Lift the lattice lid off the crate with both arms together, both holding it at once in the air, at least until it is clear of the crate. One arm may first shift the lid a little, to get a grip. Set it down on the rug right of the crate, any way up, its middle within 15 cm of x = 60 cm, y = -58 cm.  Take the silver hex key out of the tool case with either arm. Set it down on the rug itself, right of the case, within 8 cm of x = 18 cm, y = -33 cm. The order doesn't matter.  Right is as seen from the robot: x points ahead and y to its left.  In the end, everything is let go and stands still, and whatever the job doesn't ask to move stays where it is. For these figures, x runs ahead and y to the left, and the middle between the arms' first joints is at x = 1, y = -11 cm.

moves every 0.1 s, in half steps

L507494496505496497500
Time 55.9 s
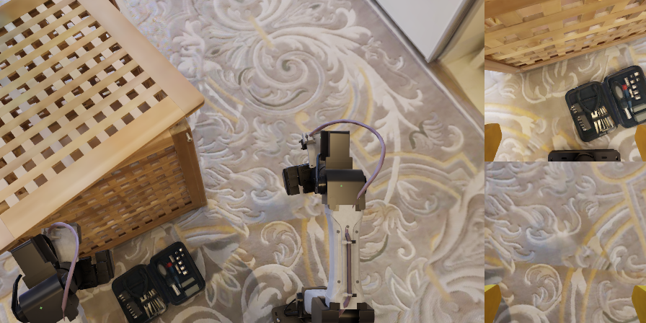C566 R540749354490588546598500522094 L412749300491589544598500521094

L515488491510490494500
L528478487521480491500
L537468483528474487500
L541464484534468482500
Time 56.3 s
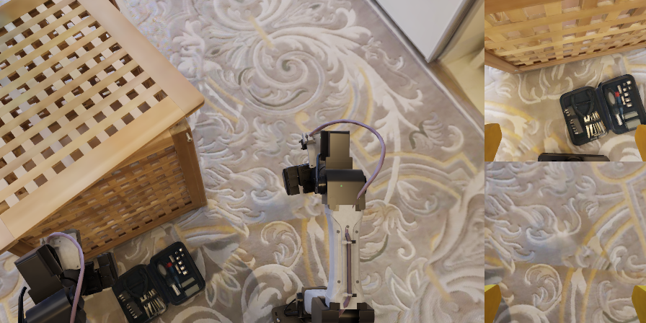C566 R540749354490588546598500522094 L415745297488585552596496529094

L538464489535466476500
L532464496536466472500
L529464499537466470500
L524462502537466468500
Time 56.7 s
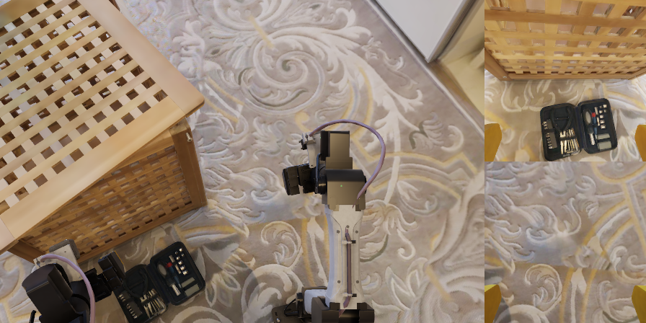C566 R540749354490588546598500522094 L420738296485573566589481542094

L520462501536466466500
L514460503536468466500
L511460505536470466500
L509456506536470466500
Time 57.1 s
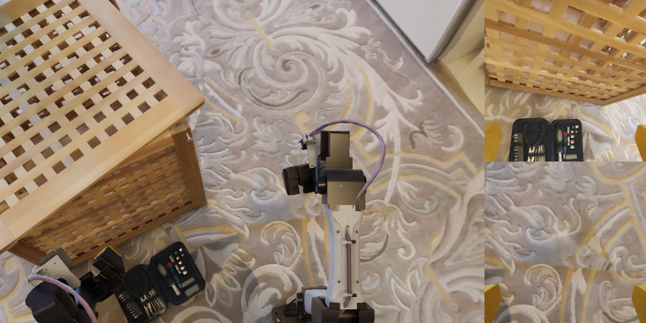C566 R540749354490588546598500522094 L421731296482561578578460549094

L504456507536470466500
L498456508536470466500
L495456505536470466500
L490458506536470466500
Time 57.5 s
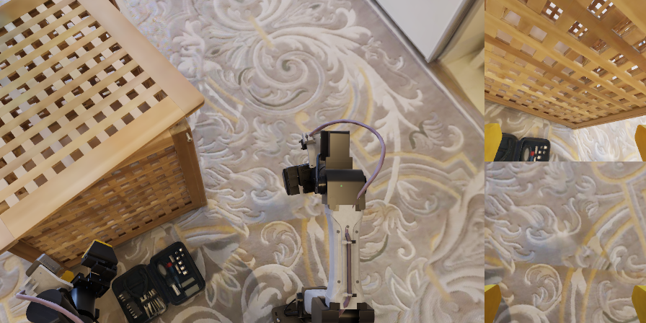C566 R540749354490588546598500522094 L421722298478546586564440548094

L488460505536470464500
L484464506536470464500
L481466503536472464500
L475468502534470463500
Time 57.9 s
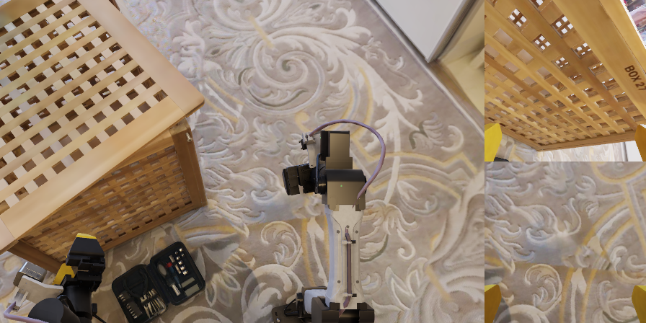C566 R540749354490588546598500522094 L418715300472531591547422542094

L475468502534472463500
L477468502536476464500
L473468499536474464500
L470470496536474464500
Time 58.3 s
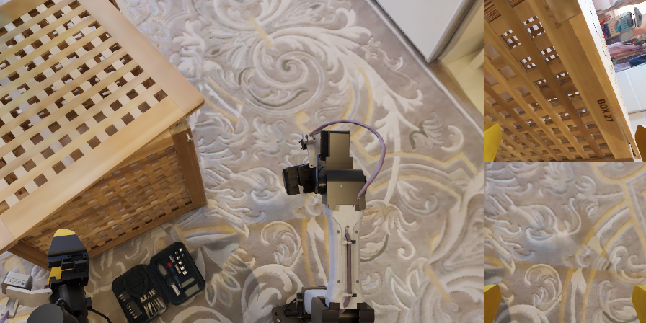C566 R540749354490588546598500522094 L415708301465518592530409529094

L468470496538474464500
L464472495538474464500
L463472492538472464500
L457476499536474464500
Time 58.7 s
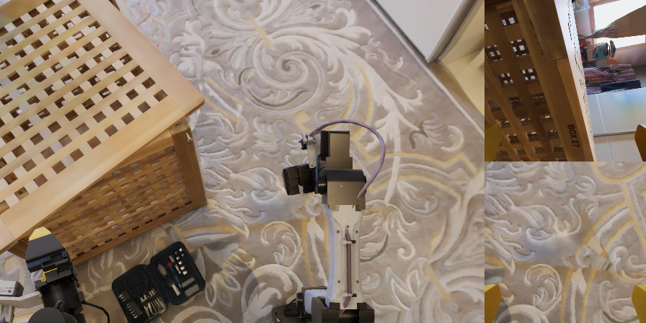C566 R540749354490588546598500522094 L410701301456505590513402512094

L451478506534474465500
L460490512521482474500
L466504518511488482500
L474510522503494488500
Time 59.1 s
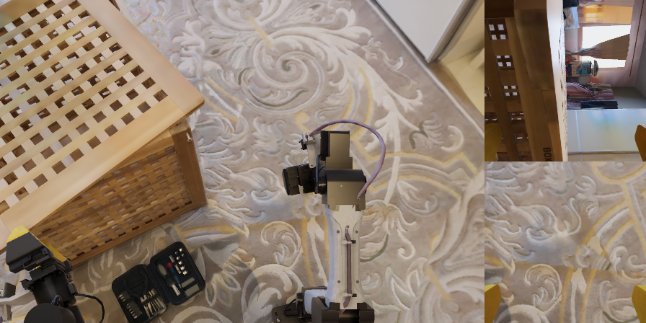C566 R540749354490588546598500522094 L405698303450499586502400500094

L480510520500496494500
L485506519
L485504517
L485504517
